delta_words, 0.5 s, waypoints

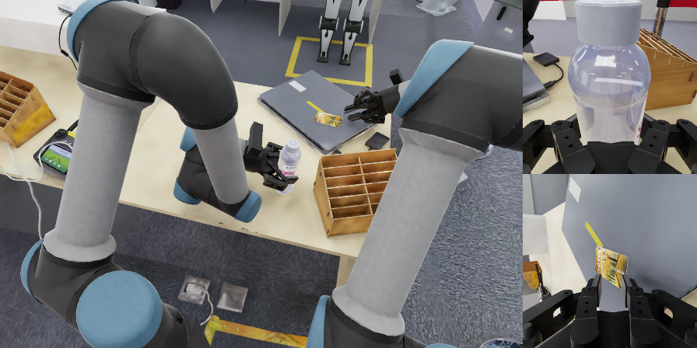R 283 679 811, -76 60 25, 58 80 -16, 24. L 90 685 575, 91 42 -4, -5 0 -100, 42. Camera 753, 0 77 64, 100 0 0

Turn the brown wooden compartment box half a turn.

R left 1 up 109 near 94 tipaway 15 ccw 40 tipright 21 open 1 L right 0 tipaway 0 close 39
